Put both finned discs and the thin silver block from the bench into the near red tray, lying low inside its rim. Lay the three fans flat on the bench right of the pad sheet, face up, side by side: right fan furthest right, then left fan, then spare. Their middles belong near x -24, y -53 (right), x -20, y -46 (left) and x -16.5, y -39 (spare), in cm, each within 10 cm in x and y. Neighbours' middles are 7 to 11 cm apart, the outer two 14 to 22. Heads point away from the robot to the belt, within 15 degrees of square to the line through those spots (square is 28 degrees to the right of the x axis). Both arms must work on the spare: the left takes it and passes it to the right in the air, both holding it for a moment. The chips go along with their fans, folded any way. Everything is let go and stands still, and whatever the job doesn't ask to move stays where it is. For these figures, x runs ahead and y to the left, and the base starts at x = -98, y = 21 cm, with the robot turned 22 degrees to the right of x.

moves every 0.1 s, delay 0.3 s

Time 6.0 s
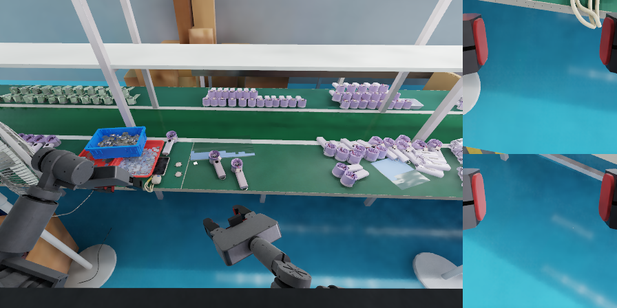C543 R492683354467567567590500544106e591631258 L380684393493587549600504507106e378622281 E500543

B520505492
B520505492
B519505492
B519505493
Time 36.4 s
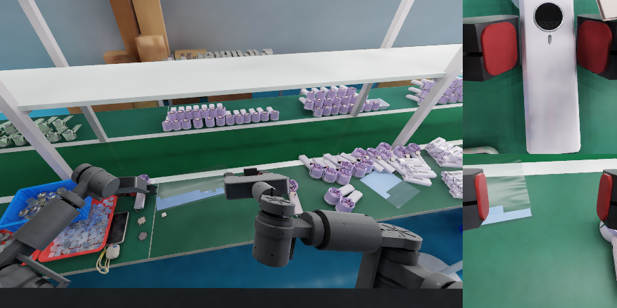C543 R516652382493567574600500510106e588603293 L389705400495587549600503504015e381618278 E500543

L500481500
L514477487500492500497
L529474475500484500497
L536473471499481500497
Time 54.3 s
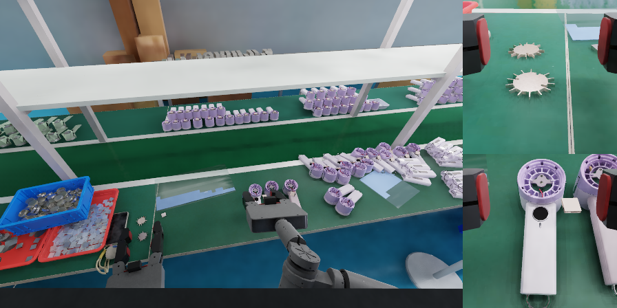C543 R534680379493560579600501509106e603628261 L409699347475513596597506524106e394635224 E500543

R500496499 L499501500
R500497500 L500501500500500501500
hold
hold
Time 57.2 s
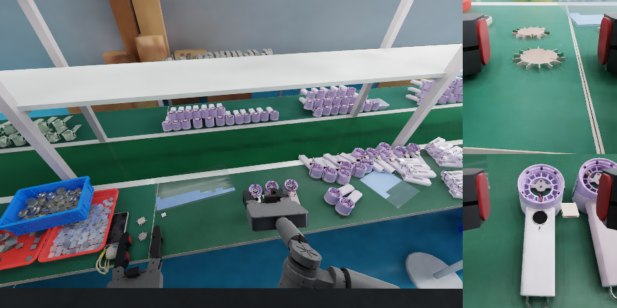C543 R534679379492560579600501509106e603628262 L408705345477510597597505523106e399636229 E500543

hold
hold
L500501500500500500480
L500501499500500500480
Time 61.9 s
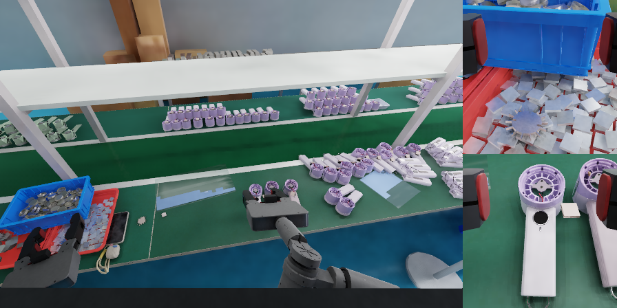C543 R534679379492560579600501509106e603628262 L337679343457522587590506543106e352611206 E500543

L526482509502507502500
L507495502
hold
hold
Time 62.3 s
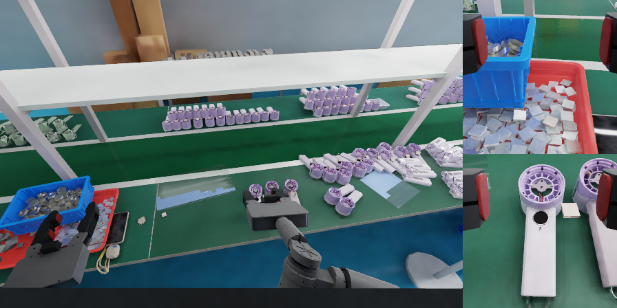C543 R534679379493560579600501509106e603628262 L355666350471515595596505528106e349608207 E500543

hold
L500502500e502502501
L503509500e505507502
L507518501e510513505
L513525502501501500500e515519508
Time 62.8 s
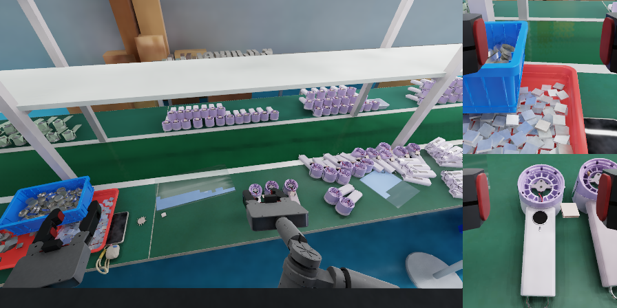C543 R534679379492560579600501509106e603628262 L356666350472515595596506527106e349609208 E500543

L520530504502502500500e520523511
L529533506502503500500e524525515
L539534510502505499500e526526518
L548533513502506498500e528525521
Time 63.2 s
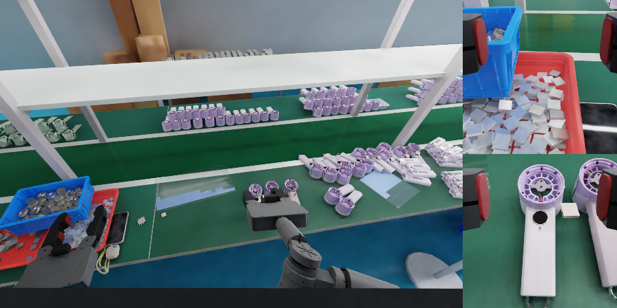C543 R534679379492560579600501509106e603628262 L361677350473515595596506526106e354615211 E500543

L554530515502507498500e529524525
L559526516502509498500e528521526
L560520516502509498500e527517526
L557515515502509498500e525514525
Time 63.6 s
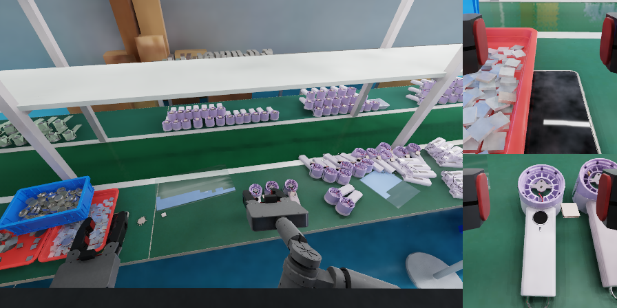C543 R534679379492560579600501509106e603628262 L379692354481513597598504518106e365625219 E500543

L550510514502508499500e521510522
L538506511501506499500e516507517
L523502507501503499500e509504511
L509501503e504501505
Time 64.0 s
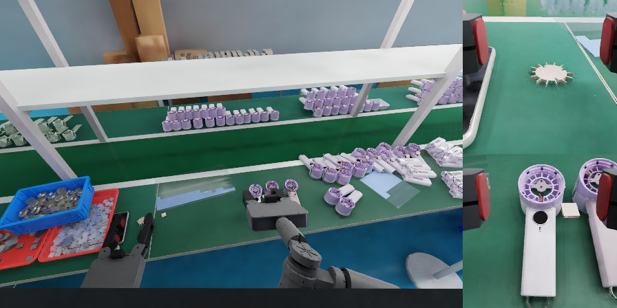C543 R534679379492560579600501509106e603628262 L402699360494511599600501505106e375631228 E500543

L502500501
hold
hold
hold
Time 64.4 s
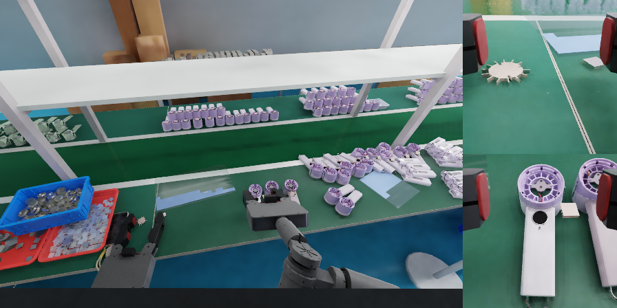C543 R534679379492560579600501509106e603628262 L408700362498511599600501502106e379632232 E500543

L501500501
L503500501
L504500501
L503501501
L503501502
L504501502
L504501501
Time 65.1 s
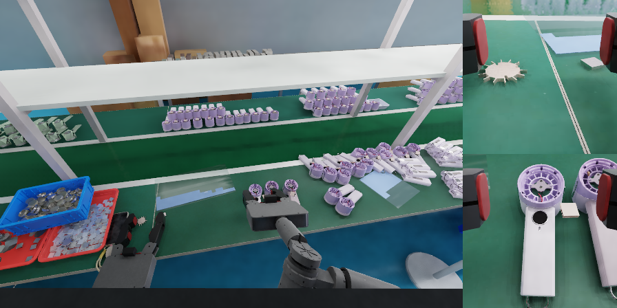C543 R534679379492560579600501509106e603628262 L409700362497511599600500503106e379633232 E500543

L504501501
L504501502
L504501502
L503501502
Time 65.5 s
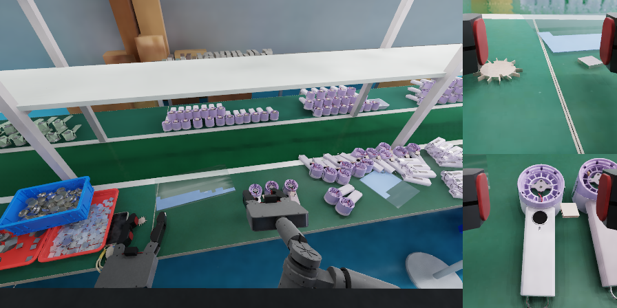C543 R534679379492560579600501509106e603628262 L410701363497511599600500503106e381633233 E500543

L503501502
L504501501
L504501501
L504501501500501501500e500500506
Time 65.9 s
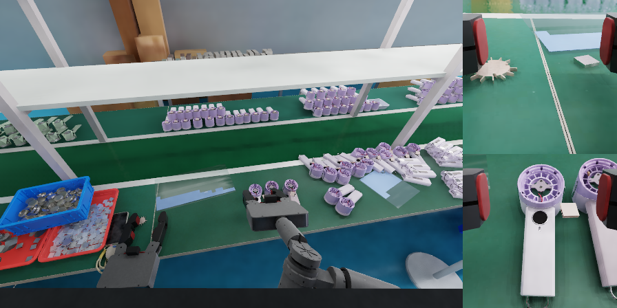C543 R534679379492560579600501509106e603628262 L411701363497511599600500503106e382634234 E500543

L502502501e500500506
L500503501
L500503500
L500502500
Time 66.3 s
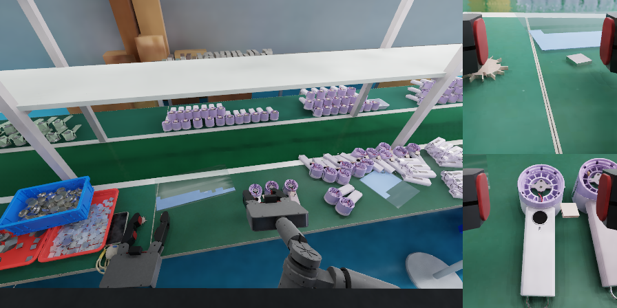C543 R534679379493560579600501509106e603628262 L414702364498511599600501502106e383634235 E500543

L501503500
L500503501
L500502501
hold
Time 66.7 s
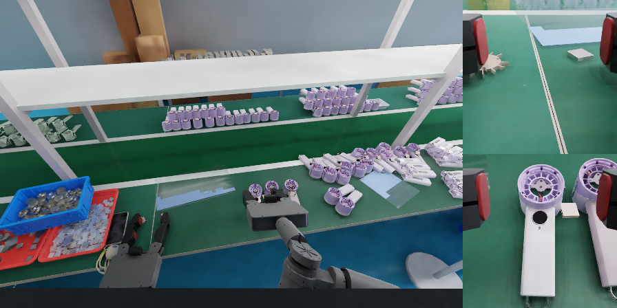C543 R534679379492560579600501509106e603628262 L413703363498511599600501502106e384634236 E500543

L500502500
L501502500
L501502500
L500502500
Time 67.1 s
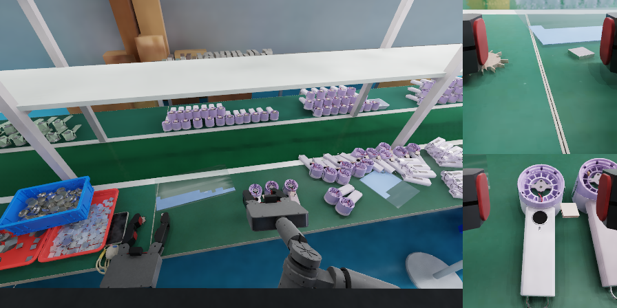C543 R534679379492560579600501509106e603628262 L413704364498510599600502502106e385634237 E500543

L500503500
L500500500
L500500500
L500502499
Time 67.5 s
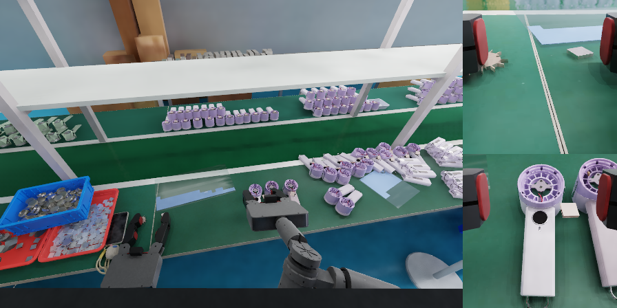C543 R534679379492560579600501509106e603628262 L413704364498510600600502502106e386634238 E500543

hold
hold
L500501499
L505502496
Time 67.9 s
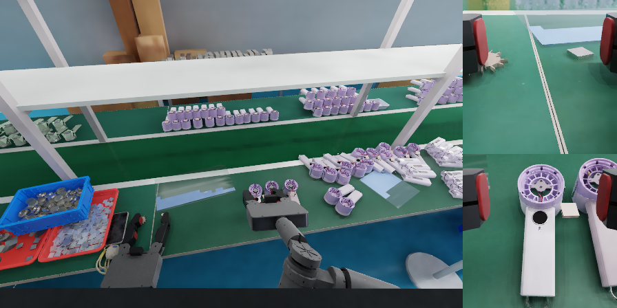C543 R534679379492560579600501509106e603628262 L413704364498510600600502502106e386634238 E500543

L510501493
L512501491
L511501492
L511501492
L511501491
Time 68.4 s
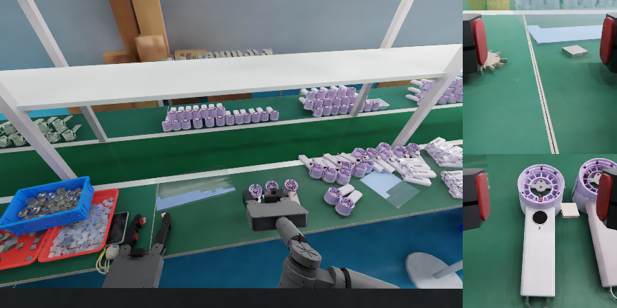C543 R534679379492560579600501509106e603628262 L416704362498509600600502502106e388635237 E500543

L513501491
L511501492
L506498496
L502496499
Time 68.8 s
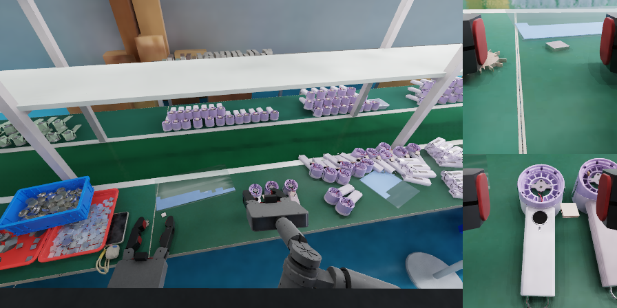C543 R534679379492560579600501509106e603628262 L420704359498509600600502502106e390635235 E500543

L493493499500498503500
L483489499500496506500
L475484498500496504500
L470481497500495502500
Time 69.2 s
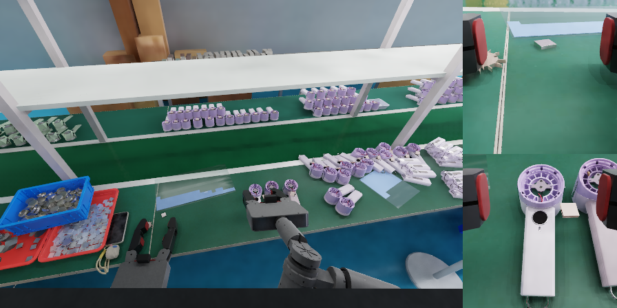C543 R534679379493560579600501509106e603628262 L422703357497510599600502503106e389635233 E500543

L481490497500497501500
L494498498
hold
hold
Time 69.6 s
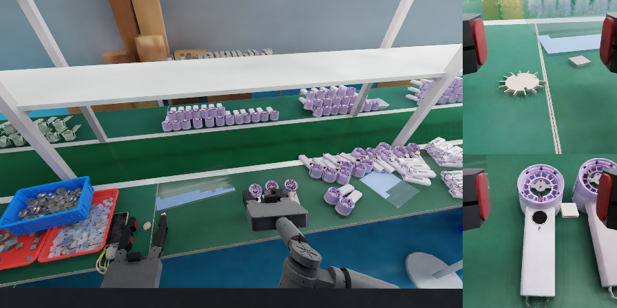C543 R534679379492560579600501509106e603628262 L411697357490510599599506510106e384634228 E500543

hold
L500501500
L499502501
L498503501
L498503501
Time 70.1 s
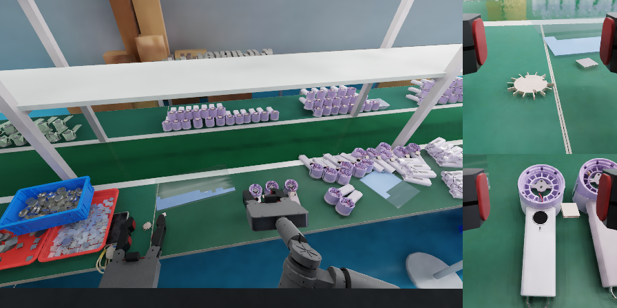C543 R534679379492560579600501509106e603628262 L411697356490510599599506509106e384634228 E500543

L498503501
L498502501
L498502501
L498503501
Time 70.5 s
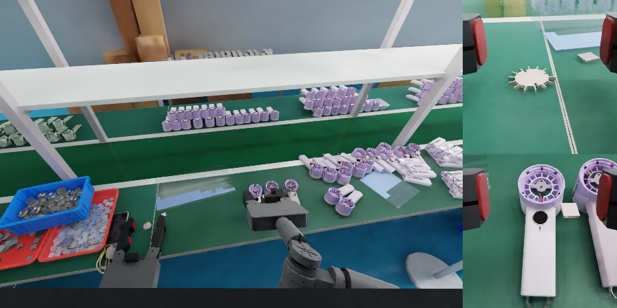C543 R534679379492560579600501509106e603628262 L411699356491510599599506509106e384634229 E500543

L498503501
L498503501
L498503501499500501500
L498502500
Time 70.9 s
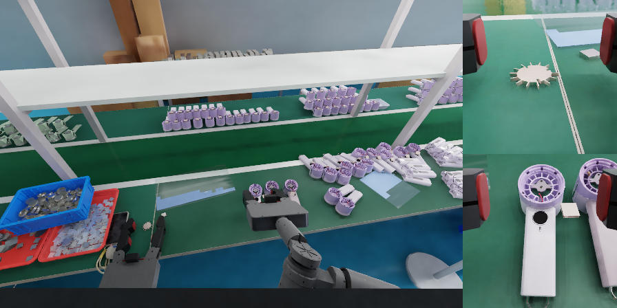C543 R534679379492560579600501509106e603628262 L410700357491510599599506509106e385634230 E500543

L498502500
L498503501
L498504501
L498503501
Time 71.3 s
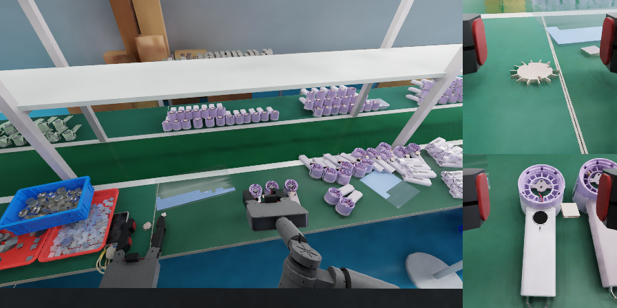C543 R534679379492560579600501509106e603628262 L410701357491511599599506509106e385634230 E500543

L498502501
L499502501
L499503500
L500503500
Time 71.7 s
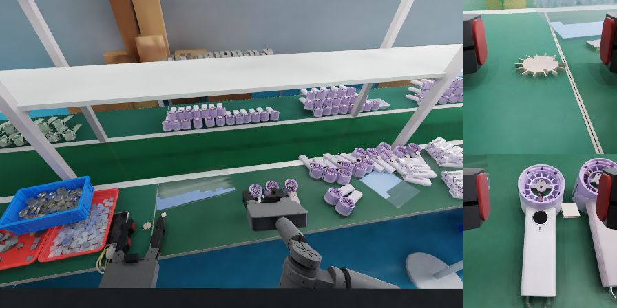C543 R534679379492560579600501509106e603628262 L409703357491511599599507509106e386634231 E500543

L500502500
L500502500
L500502500
L500501501
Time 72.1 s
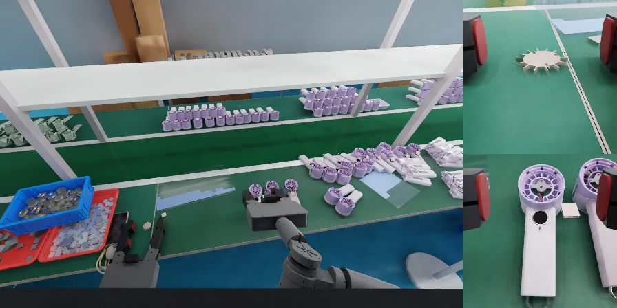C543 R534679379492560579600501509106e603628262 L408705357491511599599507509106e387635232 E500543

L500501501
L500502500
L500502500
L500500500
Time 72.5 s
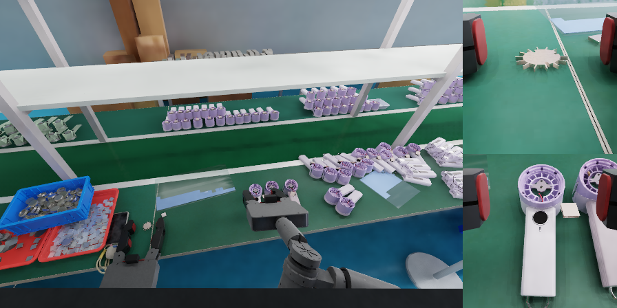C543 R534679379492560579600501509106e603628262 L408705357491511599599506509106e388635233 E500543

hold
hold
hold
L500500500500500500479
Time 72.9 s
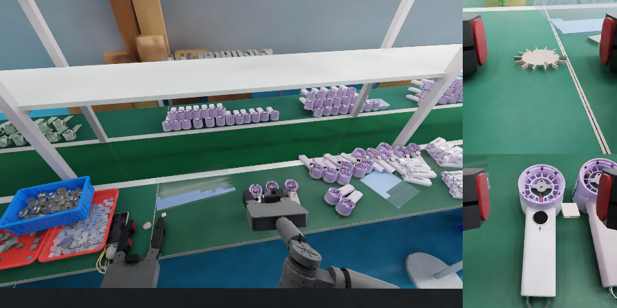C543 R534679379492560579600501509106e603628262 L409705357491510599599506509106e388635234 E500543

L500500499500500500479
L500500499500500499494
L500501499500500499477
L500500500500500500509 B500500500
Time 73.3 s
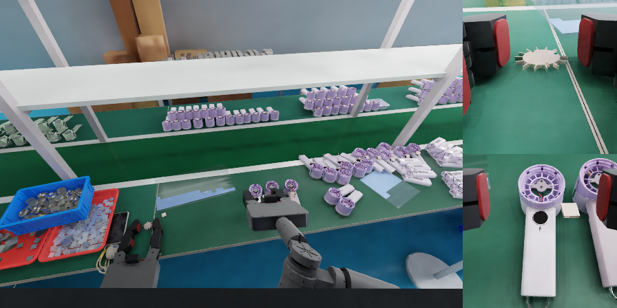C543 R534679379492560579600501509106e603628262 L408705357490510599599506509088e388635233 E500543

L500500500
L499502499
L500501500499500500511
hold
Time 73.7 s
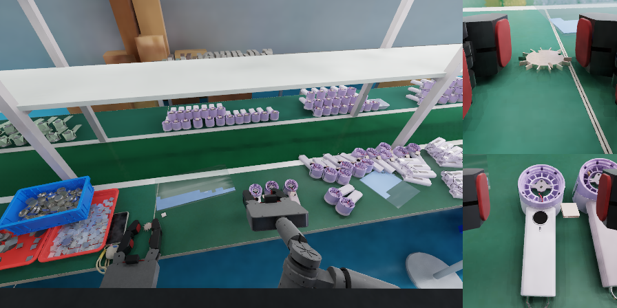C543 R534678379492560579600501509106e603628262 L408705357490510599599506509054e388635233 E500543

hold
L500500500501500500509
L500499499
hold
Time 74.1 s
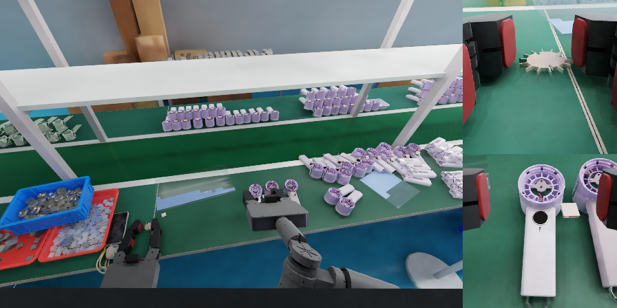C543 R534678379492560579600501509106e603628262 L409705357491511599599506509069e388635233 E500543

L500498500499500500540
L500495499499500499540
L500492497500500499517
L500490497
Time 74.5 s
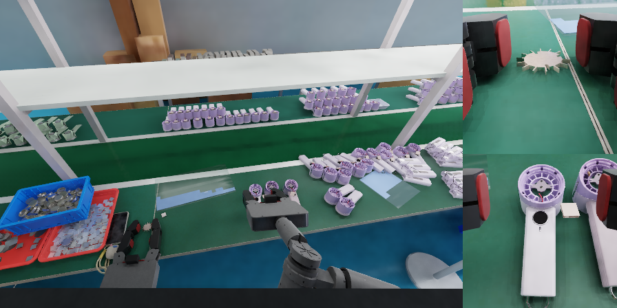C543 R534678379492560579600501509106e603628262 L408705357490511599599506509090e388635232 E500543

L500493498
L499498499
hold
hold
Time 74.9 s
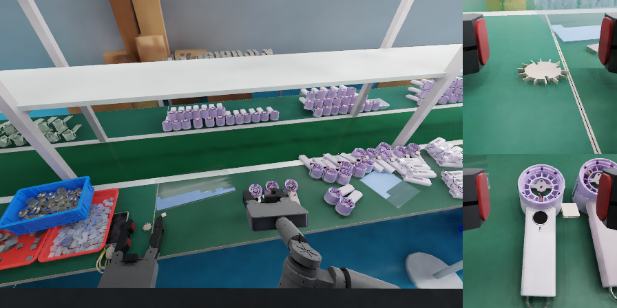C543 R534678379492560579600501509106e603628262 L408701357490511599599505509106e385634230 E500543

hold
L500501500
L501502499
L501503499
L501504499
L500503499500499500500
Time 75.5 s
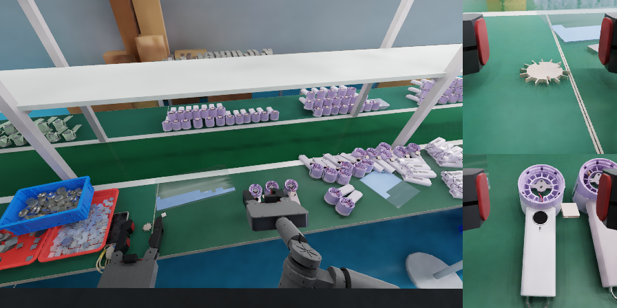C543 R534678379492560579600501509106e603628262 L408702356490511599599506509106e385634230 E500543

L500503500
L501503500
L500503500
L500503500
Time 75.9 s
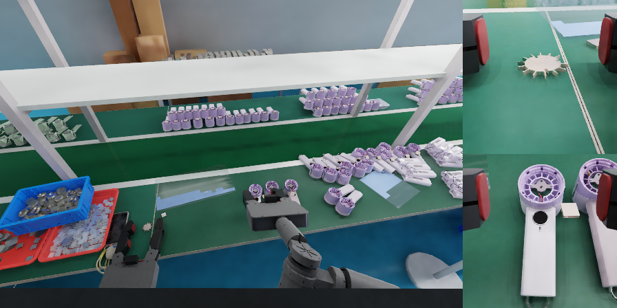C543 R534678379492560579600501509106e603628262 L409703356490511599599505510106e386635230 E500543

L500503500
L500502500
L500502500
L500502501
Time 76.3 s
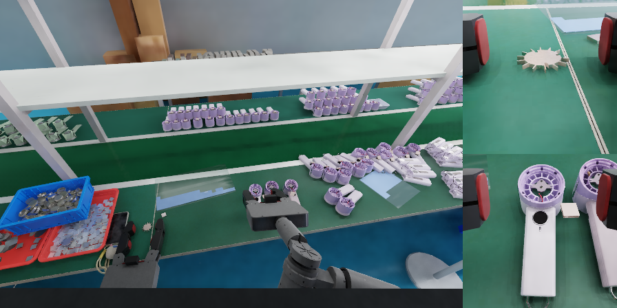C543 R534678379492560579600501509106e603628262 L409705356490511599599505510106e388635231 E500543

L500502500
L500500500
hold
hold
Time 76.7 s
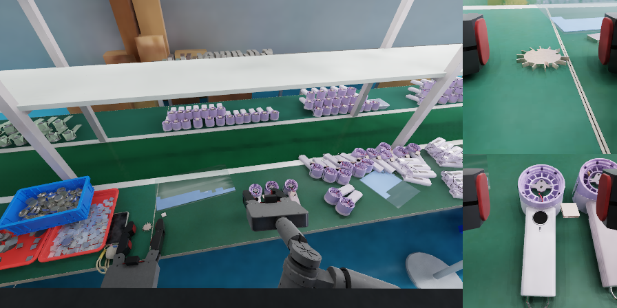C543 R534678379492560579600501509106e603628262 L409705356490511599599505510106e389635232 E500543

hold
L500501500500500500479
L500501499500500500479
L500501499500500500489
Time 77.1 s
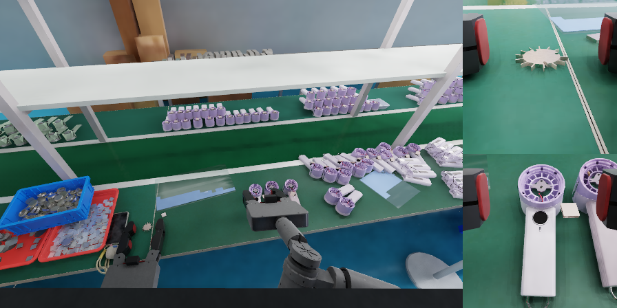C543 R534678379492560579600501509106e603628262 L409705356490511599599505510106e389635232 E500543

L500500499500500500477
L500501499500500500480
L500500499500500500488
L499500499500500500460
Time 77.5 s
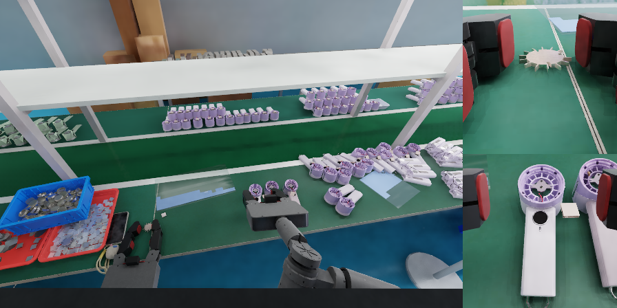C543 R534678379492560579600501509106e603628262 L409705356490511599599505510059e389635232 E500543

L500501499500500500480
L500500500500500500484
L500499500500500500488
L500489499500500500492
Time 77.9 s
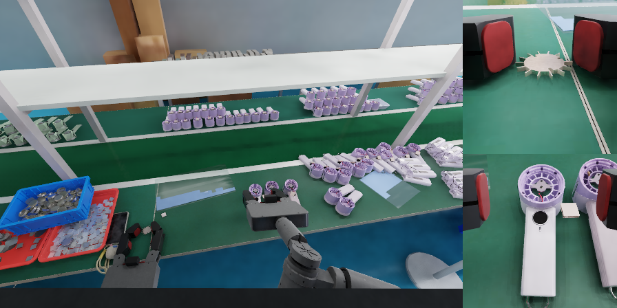C543 R534678379492560579600501509106e603628262 L408705355490511599599505510023e389635232 E500543

L500478499500500500494
L491462496500500500494
L482451494500500500494
L468456490
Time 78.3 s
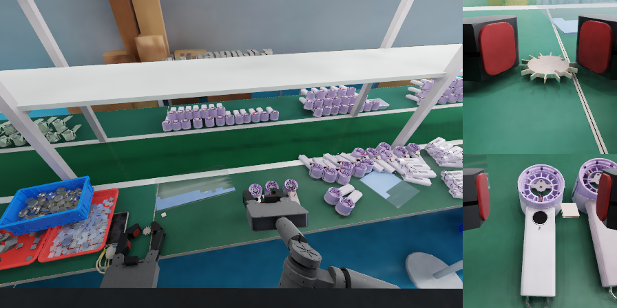C543 R534678379492560579600501509106e603628262 L408701355489511599599506510018e383633228 E500543

L460464487
L474482491
L493495497
hold
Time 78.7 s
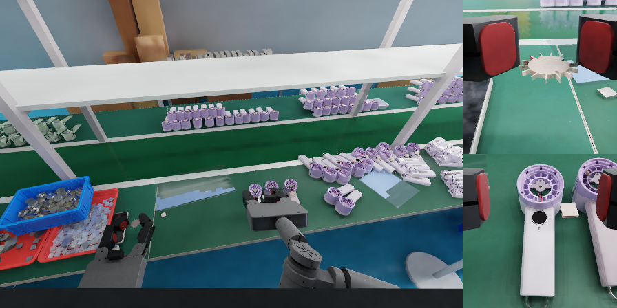C543 R534678379492560579600501509106e603628262 L397682352490510599599505510017e369627219 E500543

hold
hold
hold
L484501505500494500495e507504500
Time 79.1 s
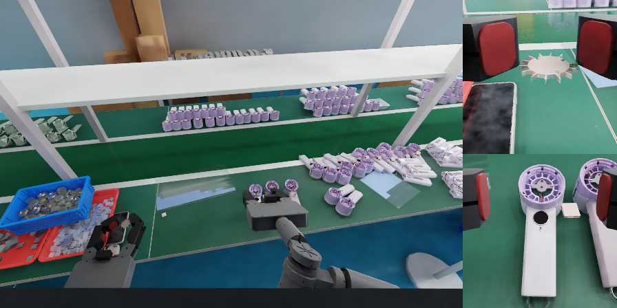C543 R534679379492560579600501509106e603628262 L395681351489511599599506510017e364624218 E500543

L444505511499480499495e525513500
L406516506496464498495e546521502
L396533486492457496500e559524506
L419544466489462493500e558518508
L454536467491475494500e539510506
L484517484496489497497e518504504
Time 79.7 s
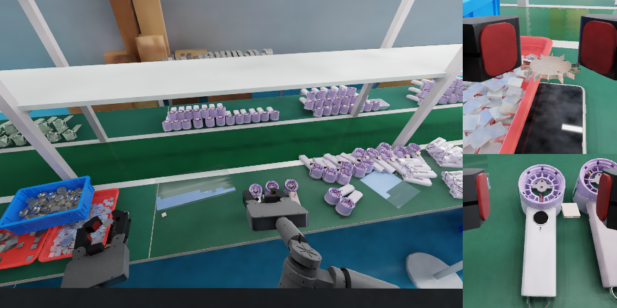C543 R534678379493560579600501509106e603628262 L363687352449516584586505551015e377630218 E500543

L498504497
L500500500
hold
hold
